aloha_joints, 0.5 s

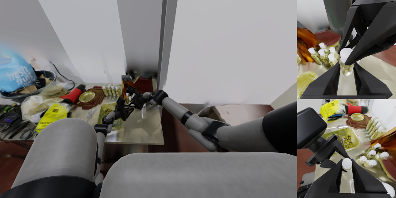R joints -17 0 -38 -79 -12 28 -44, 543 173 157, 18 77 -62, 97 -23 0, 24. L joints 16 20 8 -98 3 -1 -51, 542 174 118, 67 -68 -29, -71 -70 0, 33. Torso joints 720. Base. Camera 64 58 706, 69 0 -72, 0 -100 0
[0.288, 0.342, 0.132, -1.709, 0.051, -0.019, -0.898, 0.36, -0.288, -0.007, -0.666, -1.371, -0.208, 0.483, -0.765, 0.27, 0.720, 0.000, 0.000, 0.000]

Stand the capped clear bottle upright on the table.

[0.288, 0.342, 0.132, -1.709, 0.051, -0.019, -0.898, 0.24, -0.289, -0.005, -0.667, -1.371, -0.206, 0.486, -0.766, 0.47, 0.720, 0.000, 0.000, 0.000]
